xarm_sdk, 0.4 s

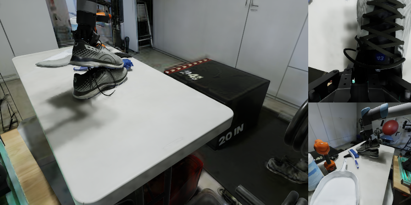R 482 183 163, -29 -9 -95, 33 -94 -1, 18. Camera 139 -602 435, 57 61 -55, 73 -69 0
arm.set_servo_cartesian([482.0, 183.5, 163.4, -179.3, 17.9, 19.3])
arm.set_gripper_position(179)

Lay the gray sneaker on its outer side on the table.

arm.set_servo_cartesian([481.6, 143.1, 233.0, -167.1, 13.9, 20.7])
arm.set_gripper_position(1)
